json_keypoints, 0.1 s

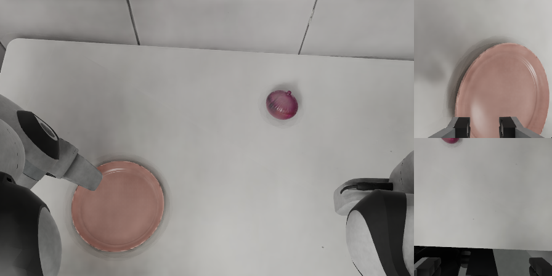R 322 -244 300, -5 -1 -100, 4 -100 1, 78. L 404 316 75, -15 -42 -90, -36 -82 44, 25. Camera 149 32 1015, 36 2 -93, 7 -100 0
{"right": {"points": [328.0, -242.4, 419.7, 319.7, -195.0, 299.4, 324.0, -292.8, 300.4]}, "left": {"points": [422.7, 366.4, 182.9, 396.0, 297.8, 85.4, 412.3, 335.1, 65.3]}}

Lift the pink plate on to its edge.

{"right": {"points": [328.0, -242.4, 419.7, 319.6, -194.9, 299.4, 324.0, -292.8, 300.4]}, "left": {"points": [435.5, 382.3, 174.4, 403.7, 314.8, 77.3, 421.9, 353.9, 56.1]}}
